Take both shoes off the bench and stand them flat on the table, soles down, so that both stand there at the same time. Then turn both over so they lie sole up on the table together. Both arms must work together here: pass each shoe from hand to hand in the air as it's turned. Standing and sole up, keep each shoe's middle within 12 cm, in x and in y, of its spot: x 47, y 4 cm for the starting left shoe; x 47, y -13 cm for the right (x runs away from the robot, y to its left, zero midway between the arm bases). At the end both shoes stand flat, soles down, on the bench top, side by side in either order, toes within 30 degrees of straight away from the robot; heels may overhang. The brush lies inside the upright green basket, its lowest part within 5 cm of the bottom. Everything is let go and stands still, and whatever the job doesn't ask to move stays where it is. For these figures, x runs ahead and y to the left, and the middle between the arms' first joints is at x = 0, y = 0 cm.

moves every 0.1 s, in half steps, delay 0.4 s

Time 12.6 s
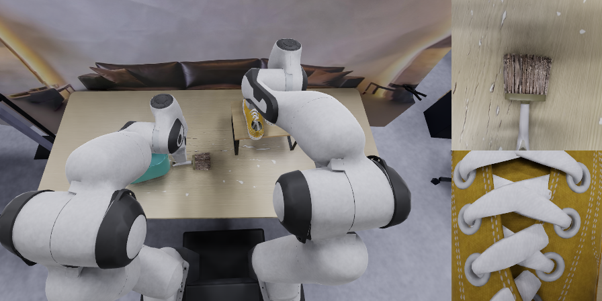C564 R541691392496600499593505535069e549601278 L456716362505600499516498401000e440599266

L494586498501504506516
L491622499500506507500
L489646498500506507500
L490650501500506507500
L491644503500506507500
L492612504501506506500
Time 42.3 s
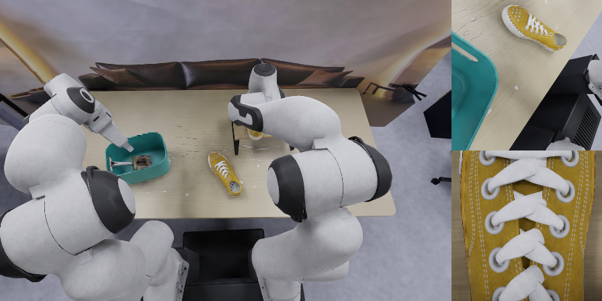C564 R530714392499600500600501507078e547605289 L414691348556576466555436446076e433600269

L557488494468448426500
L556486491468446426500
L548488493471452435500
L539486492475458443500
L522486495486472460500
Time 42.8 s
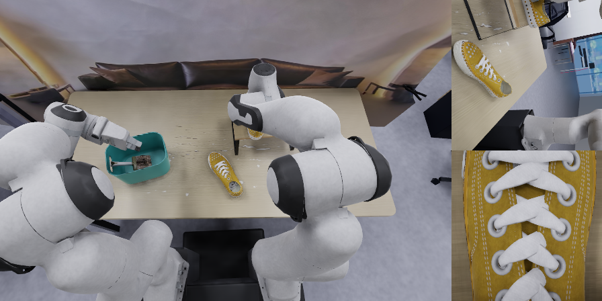C564 R530714392499600501600501507078e547605289 L425690347590538479534408479076e423602272

L509484501493482471500
L499484504498490482500
L494482508502494487500
L494482508502494489500
L494482508502496489500
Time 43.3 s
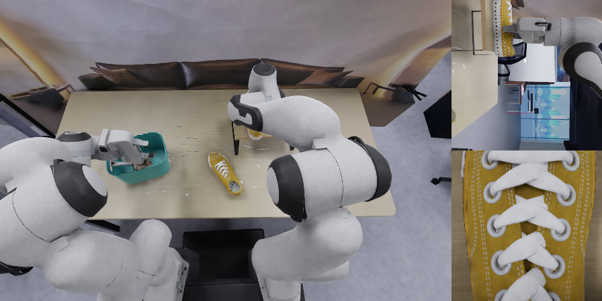C564 R530714392499600501600501507078e547605289 L433690345600506500506400500076e420603272

L493486507503496492500
L495492504502498494500
L495496504
hold
hold
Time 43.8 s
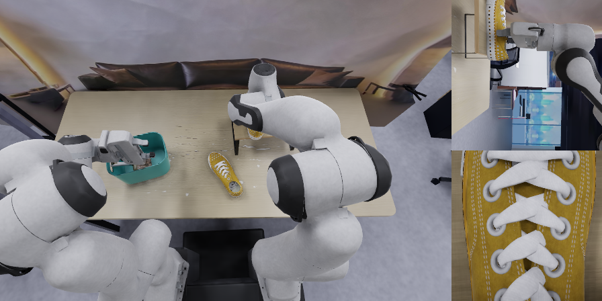C564 R530714392499600500600501507078e547605289 L434689345600502503502400501076e420603271

R498504499
R498510499
R499520497
R499532497
R501530498
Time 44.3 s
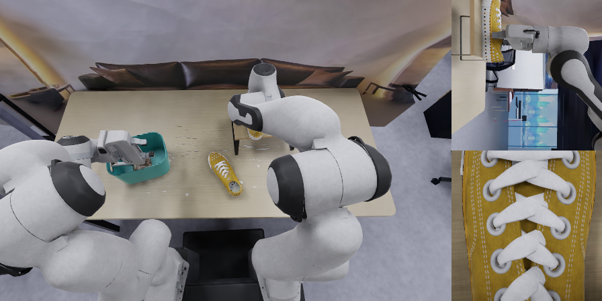C564 R530714392499600500600501507078e547605289 L433688345600499504499400501076e420603271

R499526502
R499518504
R499510504
R499506504
R499504504
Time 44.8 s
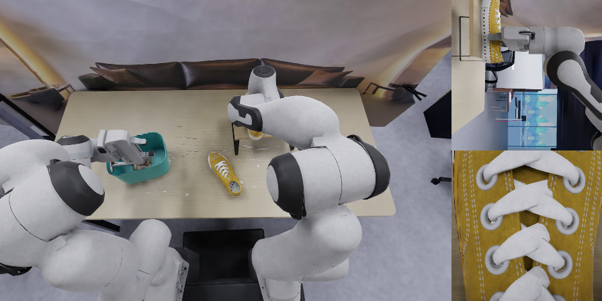C564 R530717391499600498600501507078e547605290 L433688346600499504499400501076e419603272

R499504504
R501504503
R502504501
hold
R500502500501502498460
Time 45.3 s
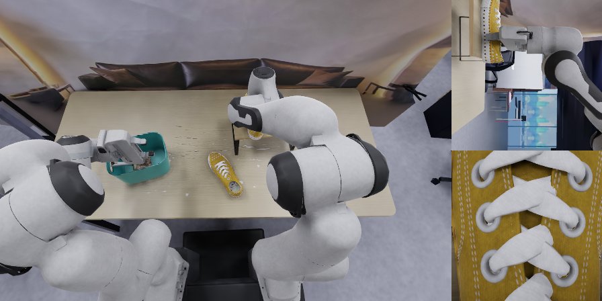C564 R530718391499600499600501507078e547606291 L433688346600499504499400501076e419603272

R500500500499502497460
R500500500499502497460
R500500500500502500460
R500500500500502500460
hold
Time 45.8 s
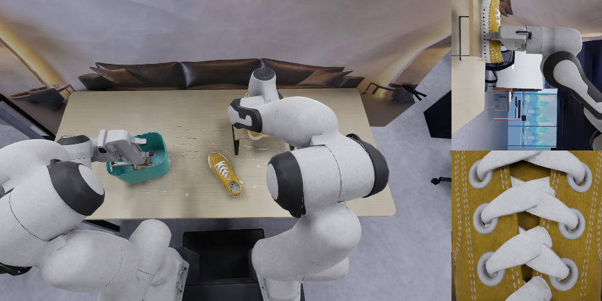C564 R530719391499600500600501507068e547606291 L433688346600499504499400501076e419603272

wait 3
R498486499
R498472499
R478448483
R457422467
R417424433500500500490
R384432404
R361452377499498502490
R354466362
R357482360499498502490
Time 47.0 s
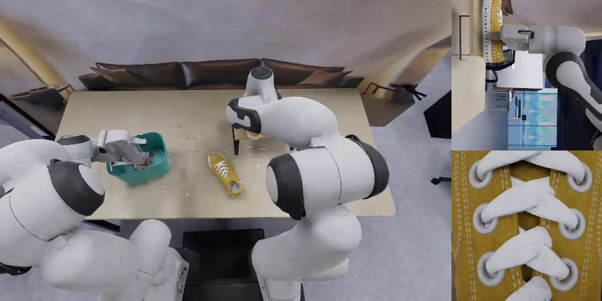C564 R527716390500600500600500507068e547605289 L433688345600499504499400501076e419603272

R361492365
R365536370501500503490
R365578375
R364624379499500504490
R364656384
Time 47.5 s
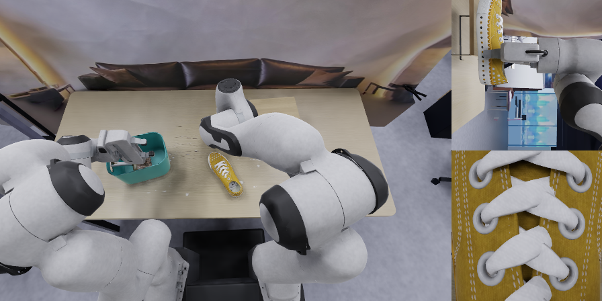C564 R500712371501600500599499511068e542601278 L433688345600499504499400501076e419603272

R375672403
R385680419498500503490
R420656454
R449630486
R471580515
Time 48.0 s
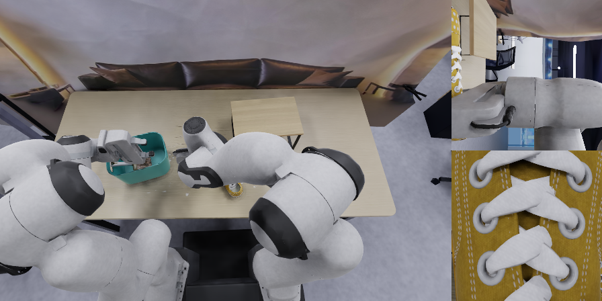C564 R475730346500600501599499513068e535603280 L433688345600499504499400501076e419603272

R483542529
R485510531
R485494526
R487488520
R489488517
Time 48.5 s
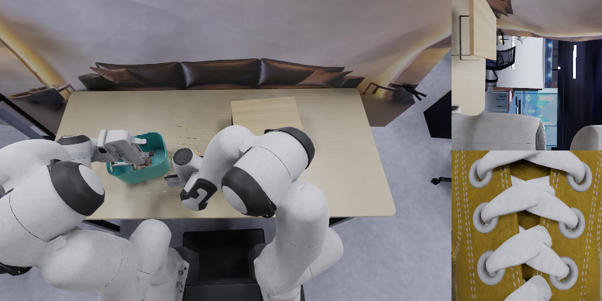C564 R464756335500600499599501515068e523614298 L433688345600499504499400501076e419603272

R492490516
R494490513
R496494509
R499496504
hold
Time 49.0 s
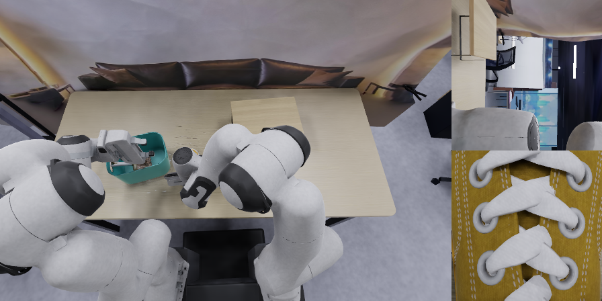C564 R462758337499600499599501514068e522616300 L433688345600499504499400501076e419603272

R504500498
R504500498
R504504498
R504508498
R504516498
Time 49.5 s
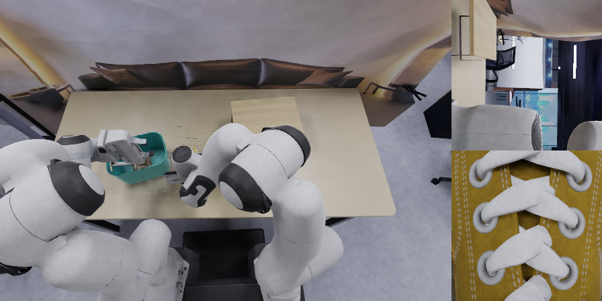C564 R461757338498600500599502513068e522616300 L433688345600499504499400501076e419603272

R502524497
R501526496
R498524496
R494518498
R493512500
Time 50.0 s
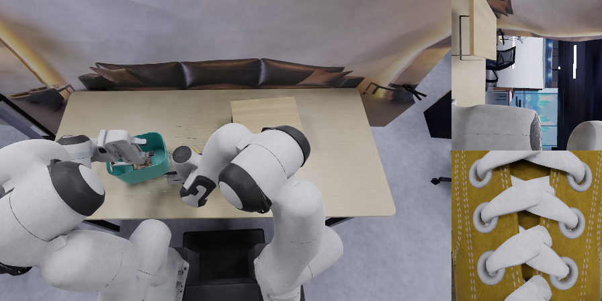C564 R462757338500600500599500513068e521617300 L433688345600499504499400501076e419603272

R493512500501500503514
R493512500501500503511
R493512500501500503511
R494512501499500504505
R497512498
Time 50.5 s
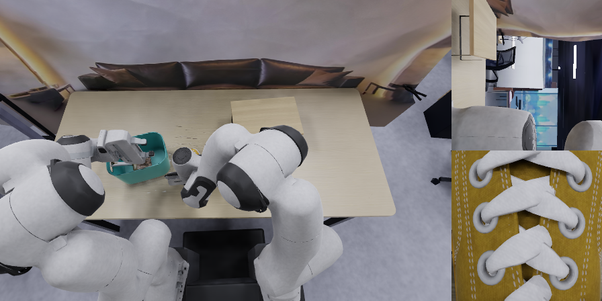C564 R463759338501600500599499513068e521617300 L433688345600499504499400501076e419603272

R499512497
R501508498
hold
hold
R502498501
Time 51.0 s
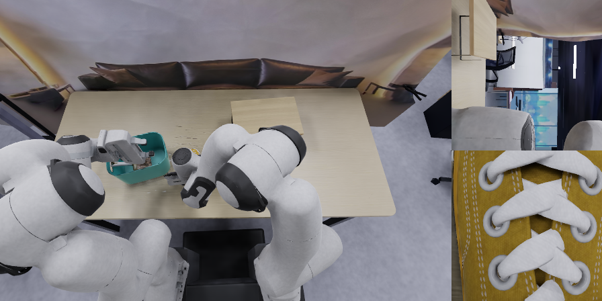C564 R462760338500600501599500513078e520618301 L433688345600499504499400501076e419603272

R502496501
R502468501
R502440501
R509394501498498499500
R520350499498496499500
R565348495499482497500
R615364490501468496500
R670412483502456494500
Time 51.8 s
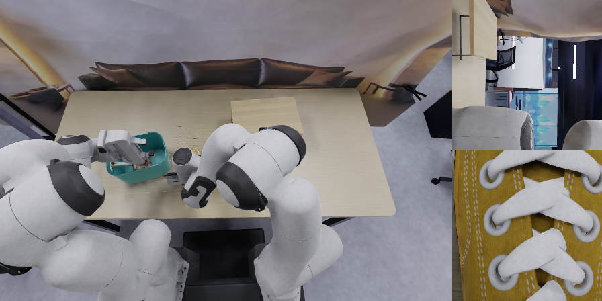C564 R461759338499600500599501512078e521617300 L433688345600500504499400501076e419603272

R701450479499448494500
R707476476499446494500
R700484476499446497500
R654486477503456499500
R613484478503468499500
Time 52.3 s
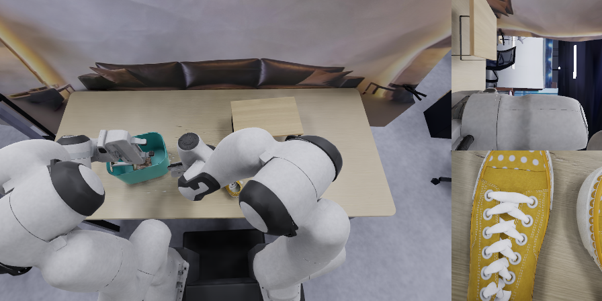C564 R472739342498600500597502526078e532606286 L433688345600500504500400501076e419603272

R565484478503480499500
R533486479503488499500
R518488481502492501500
R514490483
R511492483
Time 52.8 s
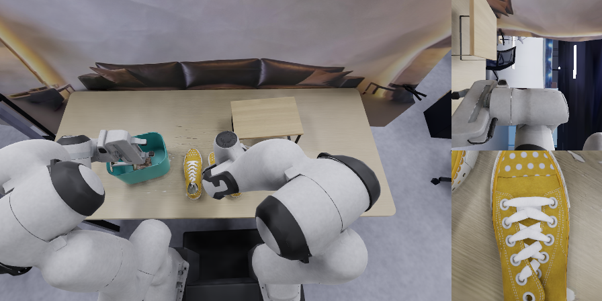C564 R501738341500600499587501549078e540601276 L433688345600500504500400501076e419603272

R511492483
R510492485
R507492490
R502494494
R499498497
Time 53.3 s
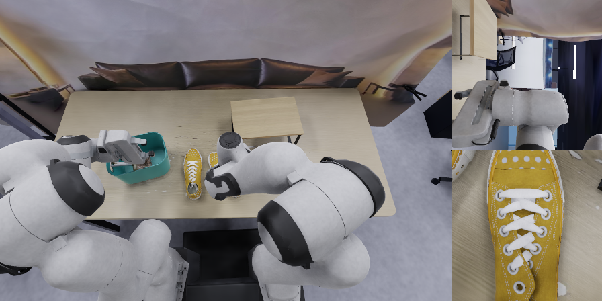C564 R503737341499600499585501552078e540600273 L433688345600500504500400501076e419603272

hold
hold
hold
hold
hold
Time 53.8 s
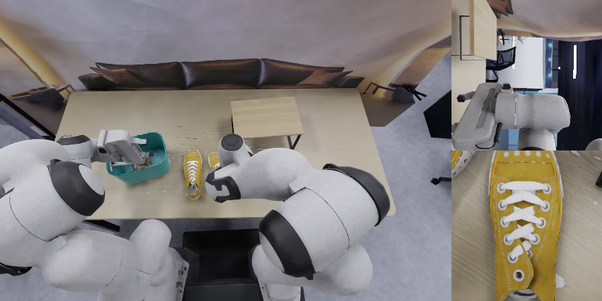C564 R504736339499600500584500553078e541600270 L433688345600500504500400501076e419603272

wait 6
R498502503
R498500503
R498500503
hold
hold
hold
hold
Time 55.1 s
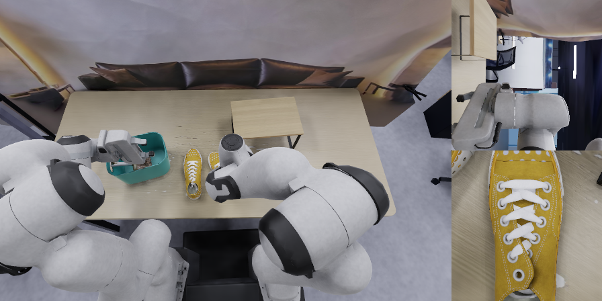C564 R504736339499600500585501553078e541600270 L433688345600500504500400501076e419603272

hold
R497510505
R493520510
R493554510
R496584509
R497600505
R498604503
R497580505
R494554506
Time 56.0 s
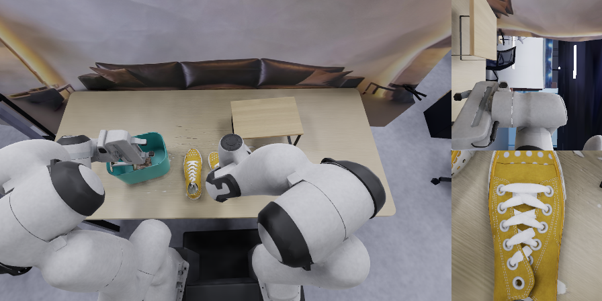C564 R504739340499600500584500554078e540601275 L433688345600500504500400501076e419603272

R491528506
R492510504
R493502503
hold
hold
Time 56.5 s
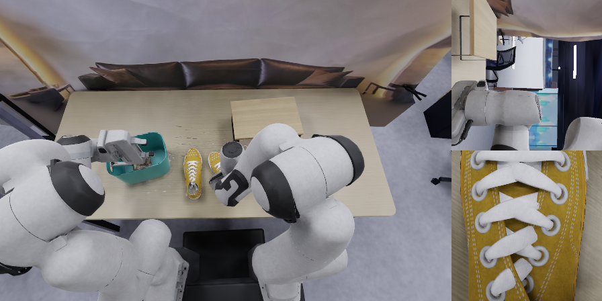C564 R504754340499600499584502554078e539607292 L433688345600500504500400501076e419603272

R500506500
R501512498
R502522497
R501530496
R501528496
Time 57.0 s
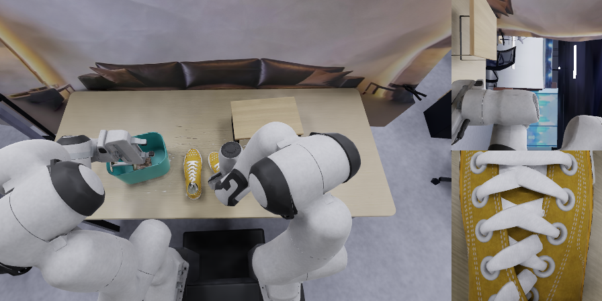C564 R503755340499600499584502554078e538608294 L433688345600500504500400501076e419603272

R499524497
R497514501
R498508503
R498504503
hold
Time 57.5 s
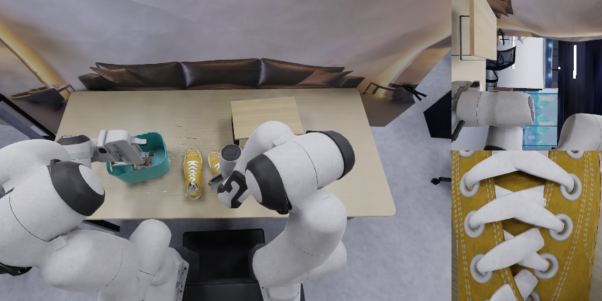C564 R504758340499600500584501554078e537609296 L433688345600500504500400501076e419603272

hold
hold
hold
hold
R500500500500500500460
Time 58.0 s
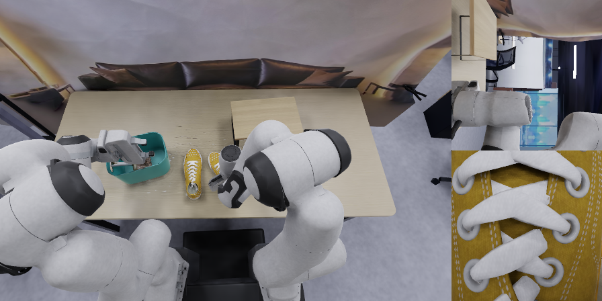C564 R504759340499600499584501554078e536611298 L433688345600500504500400501076e419603272

R500500500500500500460
R500500500500500500460
R500500500500500500460
R500500500500500500460
hold
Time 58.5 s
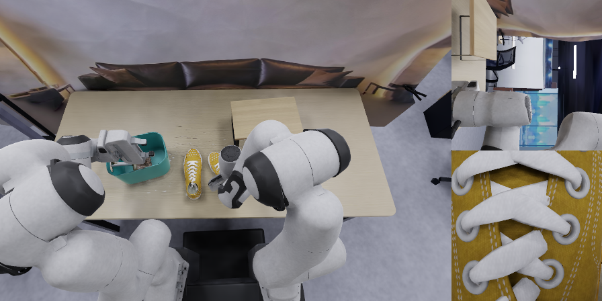C564 R504759340499600500585501553069e536611298 L433688345600500504500400501076e419603272

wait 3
R500490500
R500478500
R500434500
R500388500
R505334503499498504490
R513298502500498507490
R521278497495502526490e522434231
R522272493491506542490
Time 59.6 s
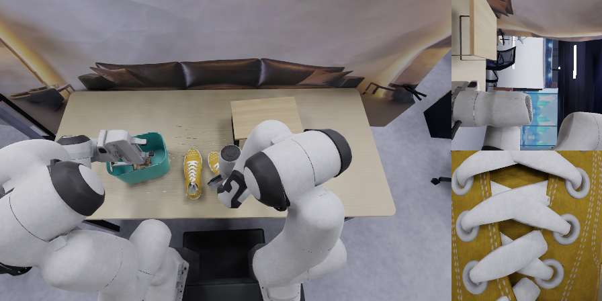C564 R502758340498600499585502552069e537609295 L433688345600500504500400501076e419603272

R514274493488510562490 L510500499
R504278498484512576490 L522500500
R494298501483514584490 L566500498
R487314506482514589490 L608500500
R480364508483514592490 L653500498
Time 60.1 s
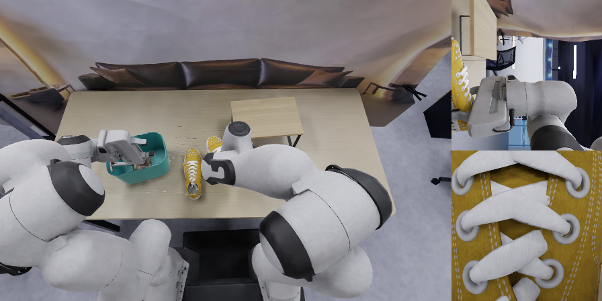C564 R502727344485599493587517546069e542599267 L433688345600500504500400501076e420603272

R476404511483514592490 L681500495
R475442512483514592490 L692500493498498506500
R475464517483514592490 L691500490498498506500
R475474524483516592490 L678500488498496506500
R477478528484518593490 L662498490498496506500
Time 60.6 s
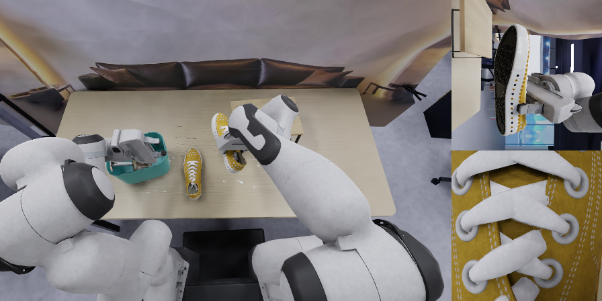C564 R504695346439578487574562527069e549599249 L448688346600497503497400501076e426602271

R477476531486518589490 L617498493497496505500
R481474533489518586490 L577496496498496503500
R483472529496514567490 L535494502496496502500
R487472527502512552490 L511494505496494499500
R488468521508508534490 L503494507494496498500
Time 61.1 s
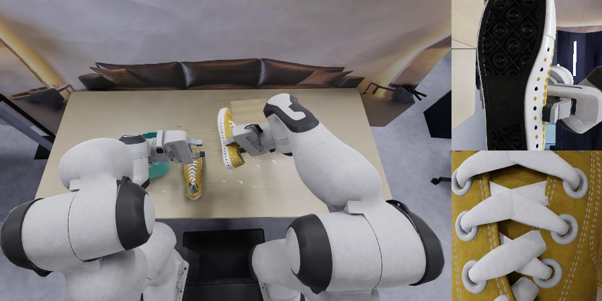C564 R502692348407536488535593505069e552598260 L482688345600499502499400501076e443600267

R489462517512504525490 L503494507494496498500
R491458513514504519490 L503494507495496497500
R492456512515504517490 L503494507497496498500
R493458510515504517490 L502494504
R493460507515504517490 L503496502
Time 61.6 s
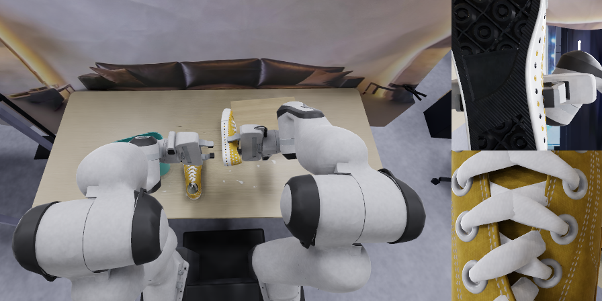C564 R501693351400507494507599493069e552600274 L489689344600501502501400500076e449600264

R495466504513502513490
R497478501509502508490
R498486499505500503490
R499492497
R498496496
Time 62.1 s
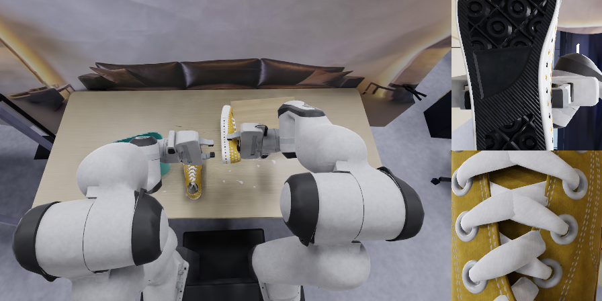C564 R500690353400502495502600497069e552600275 L489688345600500504500400502076e449600264

R498498496
R498500496
R498502496
hold
hold
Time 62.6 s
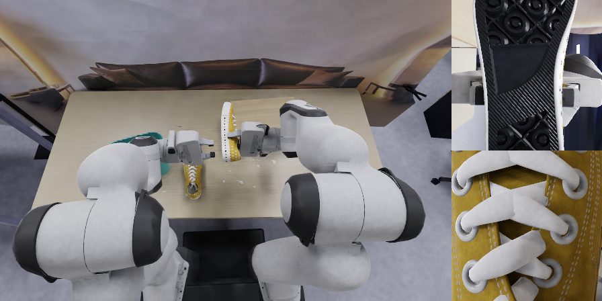C564 R500688353400499496499600500069e552600275 L489688345600500504500400502076e449599263

L511498498
R501502498 L523498498
L550498500
L572500500
L582502499
L580502498
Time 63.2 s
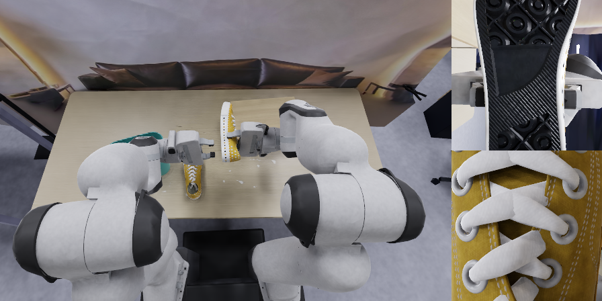C564 R500688353400499495499600500069e552600274 L490688345600500504500400502076e449600263

L559500501
L541500503
L523498505
L512496508
L507496507
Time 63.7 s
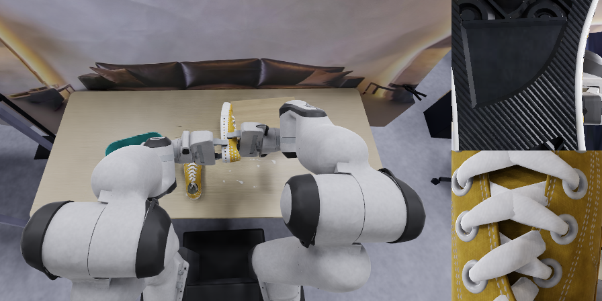C564 R500688353400499495499600500069e552600274 L502688345600499504499400502076e452600262

L507496507
L507496507
L506496506
L506496506
L504498505
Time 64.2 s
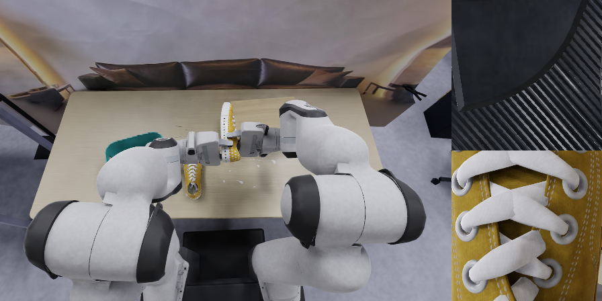C564 R500688353400499496499600500069e552600274 L505688344600500504500400502076e453600261

L499498504
hold
L496500502
hold
hold
L501502498500500500460
